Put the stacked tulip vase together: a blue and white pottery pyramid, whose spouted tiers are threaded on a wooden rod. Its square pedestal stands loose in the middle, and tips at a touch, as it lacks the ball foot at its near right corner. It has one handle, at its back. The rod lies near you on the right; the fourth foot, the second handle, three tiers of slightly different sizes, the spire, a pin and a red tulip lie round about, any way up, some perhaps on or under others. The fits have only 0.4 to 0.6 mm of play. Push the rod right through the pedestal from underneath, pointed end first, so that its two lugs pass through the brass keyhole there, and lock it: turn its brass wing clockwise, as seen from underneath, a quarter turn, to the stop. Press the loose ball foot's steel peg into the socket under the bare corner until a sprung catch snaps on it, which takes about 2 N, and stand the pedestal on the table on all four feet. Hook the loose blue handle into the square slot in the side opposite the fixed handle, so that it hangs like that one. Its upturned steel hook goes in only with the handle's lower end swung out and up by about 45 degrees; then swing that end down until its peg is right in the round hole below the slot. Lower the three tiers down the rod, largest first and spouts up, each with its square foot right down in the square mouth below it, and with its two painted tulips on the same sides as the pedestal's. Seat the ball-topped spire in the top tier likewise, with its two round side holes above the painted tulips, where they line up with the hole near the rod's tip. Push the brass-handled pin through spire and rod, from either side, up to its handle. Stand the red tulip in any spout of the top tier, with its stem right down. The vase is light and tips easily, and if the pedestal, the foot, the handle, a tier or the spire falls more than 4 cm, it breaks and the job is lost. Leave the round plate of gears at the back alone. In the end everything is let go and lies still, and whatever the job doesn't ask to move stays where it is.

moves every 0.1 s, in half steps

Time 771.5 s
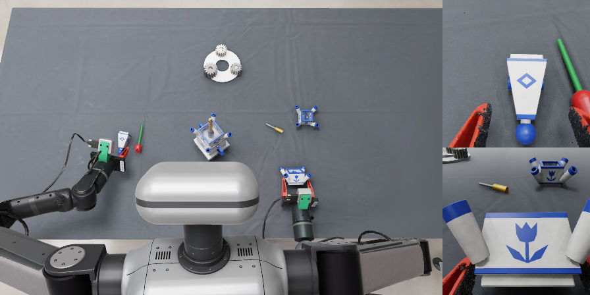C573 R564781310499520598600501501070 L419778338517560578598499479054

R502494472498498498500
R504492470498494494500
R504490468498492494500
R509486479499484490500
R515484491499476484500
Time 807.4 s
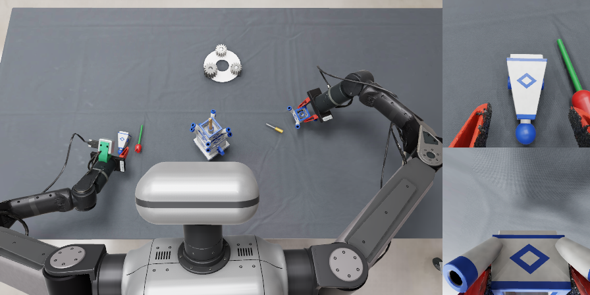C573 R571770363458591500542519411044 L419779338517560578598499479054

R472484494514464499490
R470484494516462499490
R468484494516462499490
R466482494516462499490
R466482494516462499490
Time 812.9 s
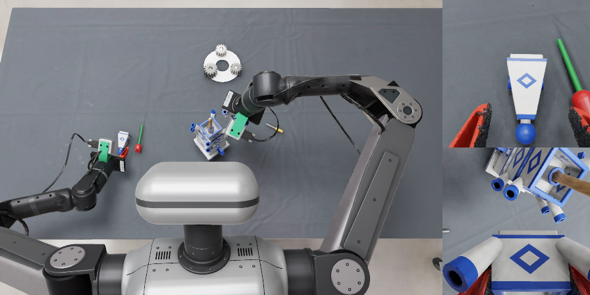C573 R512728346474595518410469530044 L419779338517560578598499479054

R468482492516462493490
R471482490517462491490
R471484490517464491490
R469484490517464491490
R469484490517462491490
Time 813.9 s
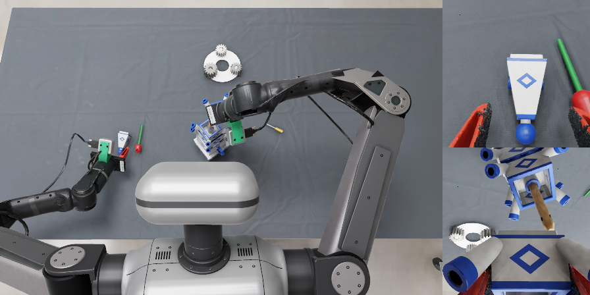C573 R501719343475593529408487463044 L419779338517560578598499479054

R469482490517464489490
R473490490513472491490
R478494493510480495490
R482498493508482495490
R484498493506484494490
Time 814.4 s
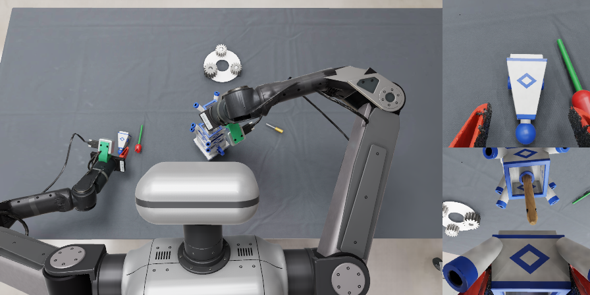C573 R497717342475591532417497445044 L419779338517560578598499479054

R488498495504490498490
R490502495
R492506497
R494508498500496498490
R494510496
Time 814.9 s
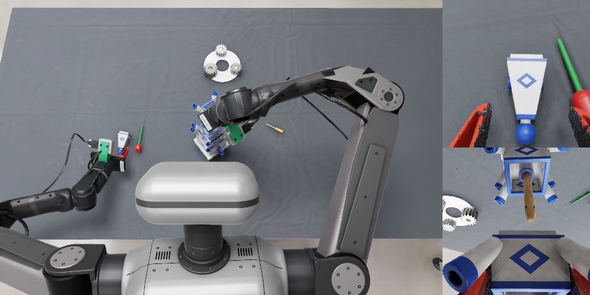C573 R496717342475591533419499442044 L419779338517560578598499479054

R492512493
R492512493
R492512495
R494510496500496500490
R492510495
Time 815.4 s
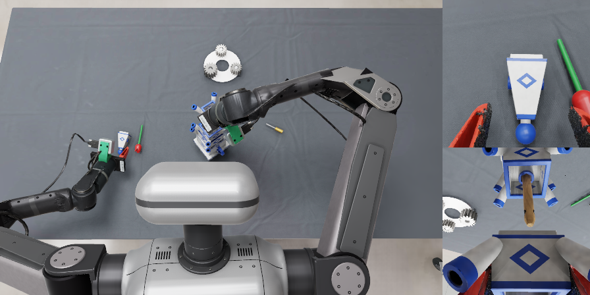C573 R496718342475591533419499441044 L419779338517560578598499479054

R494510496
R494512496
R494512494500496500490
R494510494
R494510496
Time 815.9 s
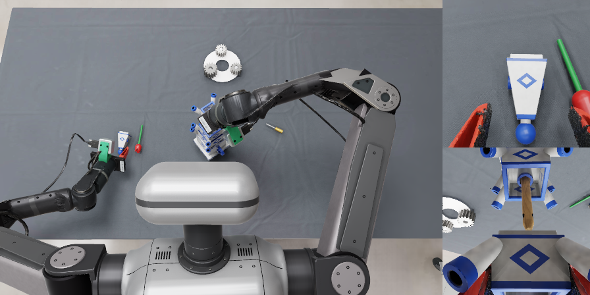C573 R496719342475591533420499441044 L419779338517560578598499479054

R494508496
R494508496
R494506496
R494506496
R494506496
R494506496
R496504496
R496502498
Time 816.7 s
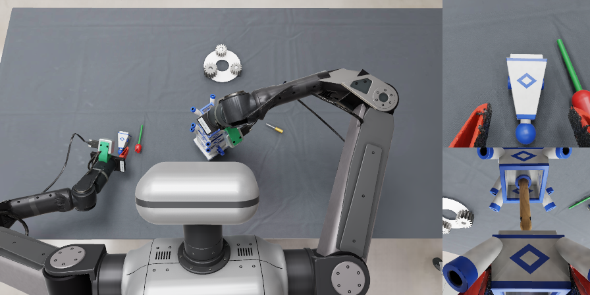C573 R495720342474591533420499440044 L419779338517560578598499479054

hold
hold
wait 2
R500504500
R500506500
R502508500
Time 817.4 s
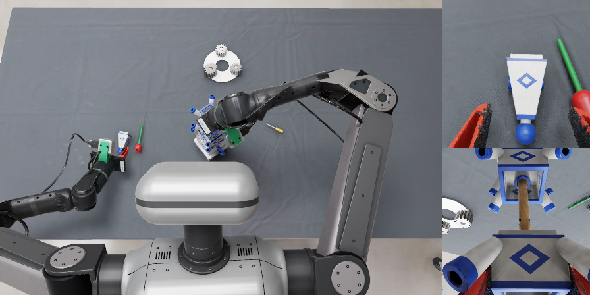C573 R495721342474591533420499440044 L419779338517560578598499479054

R502508500
R502508498
R502506498
R502506500
R502506500
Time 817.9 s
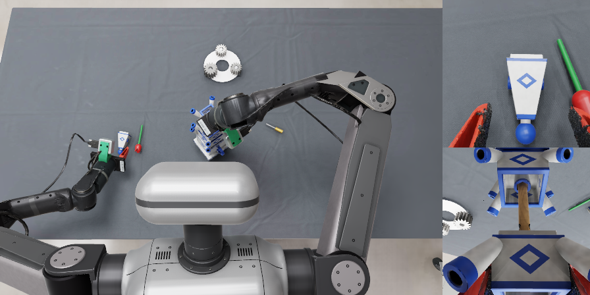C573 R495723342474591533420499440044 L419779338517560578598499479054

R502506500
R502504500
R502504500
R502506500
R502506500
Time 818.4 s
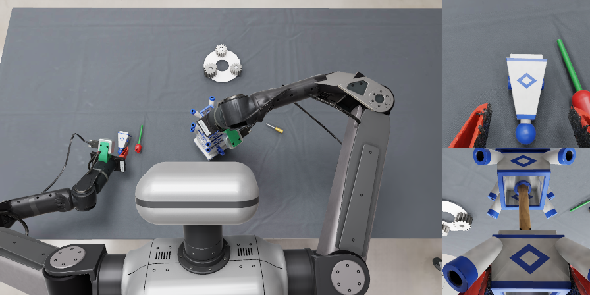C573 R495724342474591533420499440044 L419779338517560578598499479054

R502506498
R502506500
R500504500
R502502500
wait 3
R502512500
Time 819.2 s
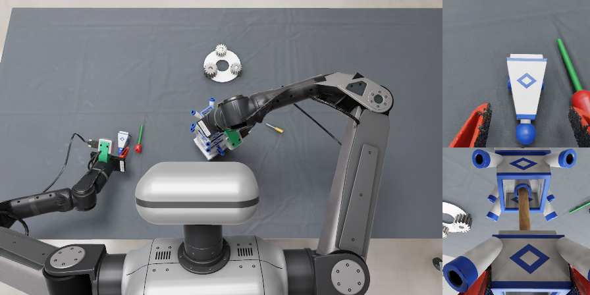C573 R495725342474591533420499440044 L419779338517560578598499479054

R502524500
R500530498
R502528498500500500490
R502526498
R502524498
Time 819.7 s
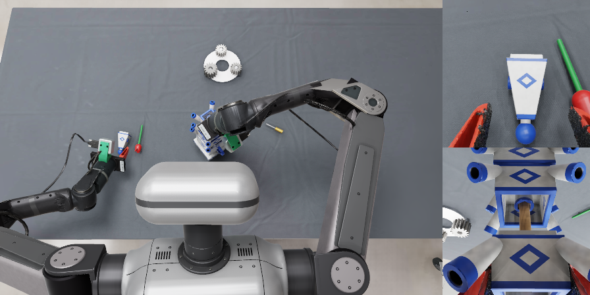C573 R495731342474591534420500440044 L419779338517560578598499479054

R502518498
R502516500
R502514500
R502516500
R504514502
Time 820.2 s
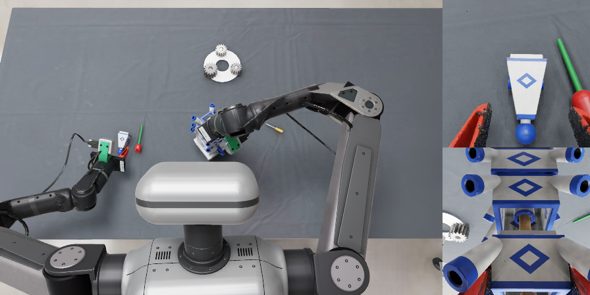C573 R495735342474591533421500439044 L419779338517560578598499479054

R504512502
R504512502
R504510502
R504510502
R504508504
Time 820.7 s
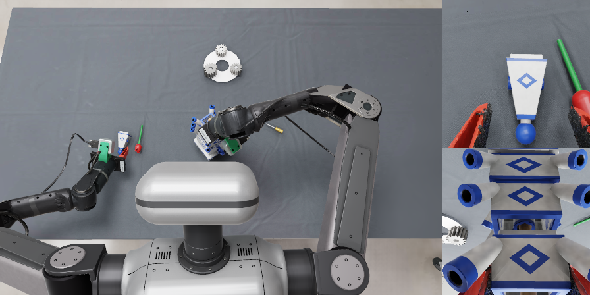C573 R495737341474591533421500439044 L419779338517560578598499479054

R504508502
R504508502
R504506502
R504506502500502500490
R504506502
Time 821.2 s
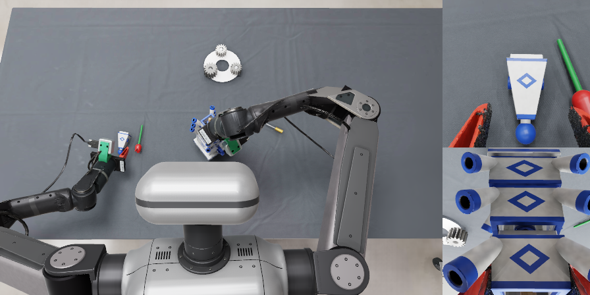C573 R495739341474591533421500439044 L419779338517560578598499479054

R504506502
R504506502
R504506504
R504506504
R504506502
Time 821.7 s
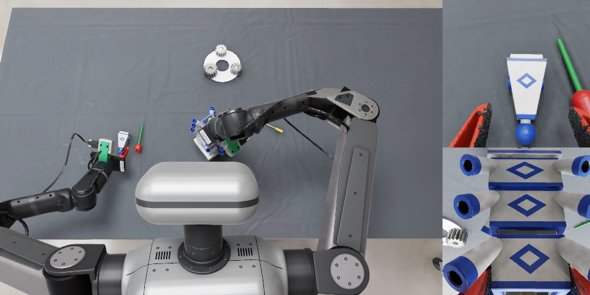C573 R495739342474590534421500439044 L419779338517560578598499479054

R504508502
R504510502
R504510502
R504506500
R504502502
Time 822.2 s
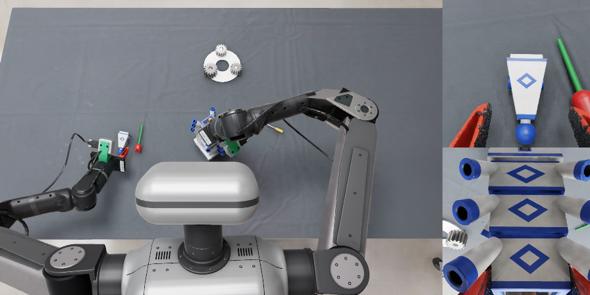C573 R495741342474591534421500439044 L419779338517560578598499479054

R504502504
R504502502
R504502502
R504500502
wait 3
L501506510
L505510522
L508512529
L509508523
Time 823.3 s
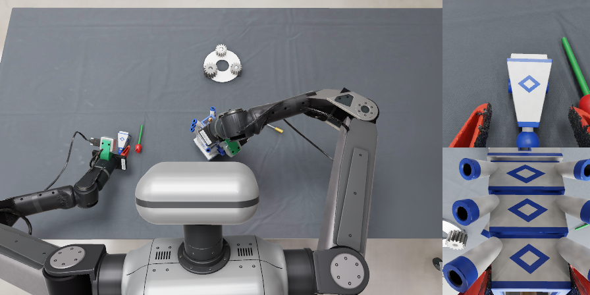C573 R495741342474591534421500439044 L419781340517560578598499480054

L507508522
L506514524502500498500
L508514525
R502500502500502498514 L510512525
R500500502500502498508 L508512527
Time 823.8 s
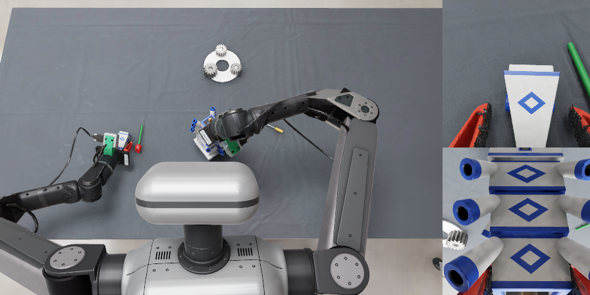C573 R495741342475591534420500440048 L420785345517560578598498480054

R500494498500500500512 L506510524
R495488490500498502506 L507508518
R495490492 L505502510500500500460
R495492492 L504500506500500500460
R495496492 L502496504502500500462
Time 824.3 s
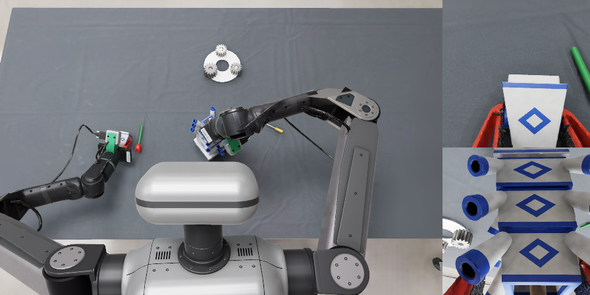C573 R496740343475591535419500441057 L421787348517560578598498480034

R495498492 L502496504502500500468
R495498492 L502498504500500500468
R495498492 L502498504500502500468
R499488490 L500496504
R501478488 L496494502
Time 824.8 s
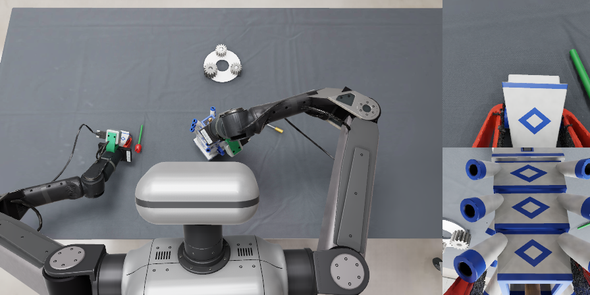C573 R496739341475591534420500440057 L421786348518560578598498479034

R503474490 L496494500
R502482496 L498496500
R507468490 L496484500
R513452483 L498472500
R509460491 L498472500
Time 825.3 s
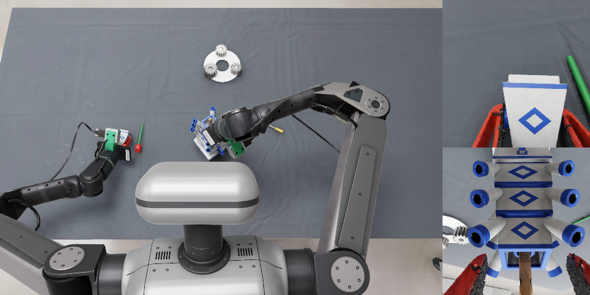C573 R498731338475591534420500440057 L421783348518560578598498479034

R504482502 L498482500
L498490498
L498492498
L498492498
L498492498
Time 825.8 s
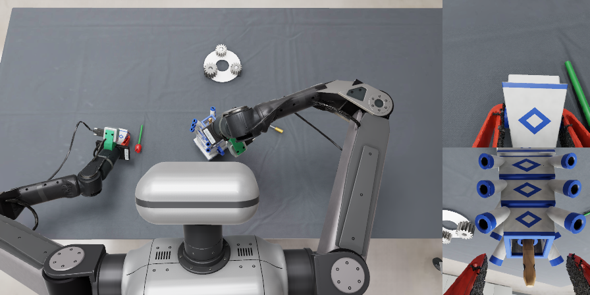C573 R498730339475590535420500440057 L421782348518560578598498479034

L500492500
L498492500
L498490500
L498492498
L500492498
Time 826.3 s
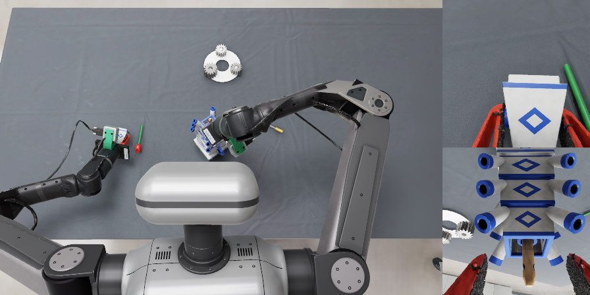C573 R498730339475590535420500440057 L421780348518560578598498479034

L500492498
L498492500
L498492500
L498494498
L500494498
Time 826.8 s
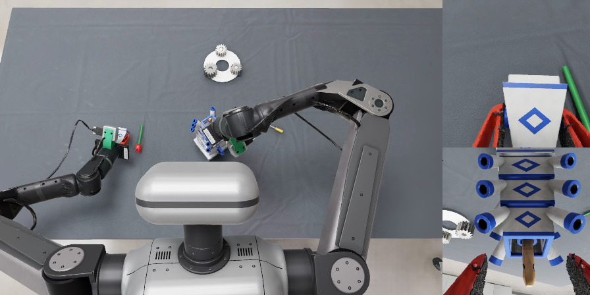C573 R498730339475590535420500440057 L421779348518560578598498479034

L500496498
hold
hold
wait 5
R504498500498504502500 L508490501496498500490
R510494503494508506500 L514482499492496499490
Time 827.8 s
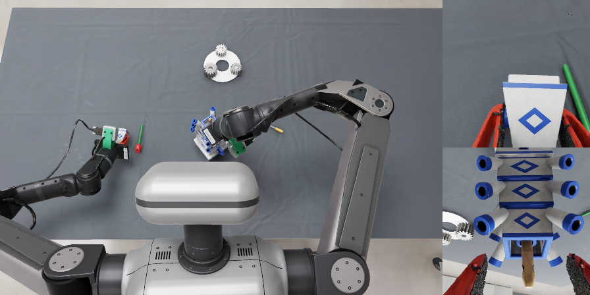C573 R498730338474591533419498441057 L421778348516562577598498481034

R514492505494510506500 L524474502492498497490
R515490509494512506500 L526476502490498495490
R513486511494512506500 L528476502490498495490
R513486511496510506500 L526476502492498497490
R513488513496510506500 L524478502492498497490
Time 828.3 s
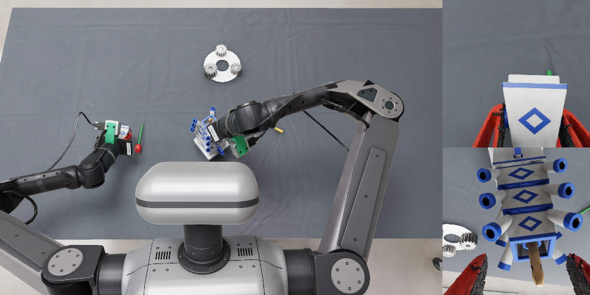C573 R501729338472592529415490448057 L425773347515568571599495484034

R513490511494512506500 L526478502490498495490
R515490511494512506500 L526474502488496495490
R515488511496512506500 L528474502488496495490
R515488511495512508500 L528472502490498495490
R511490511496510506500 L524478502492498495490
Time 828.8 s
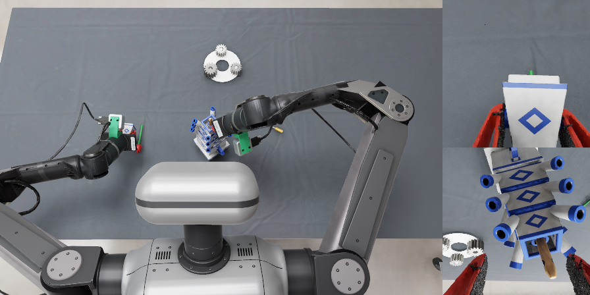C573 R504728338469592525412482456057 L429767347514575564599491489034

R513492509494510504500 L522480501492498497490
R513492509494510506500 L524480500490496497490
R513492511493512508500 L530476502488496495490
R515494513493514508500 L532474502488498495490
R515494511494512506500 L530474502488498495490
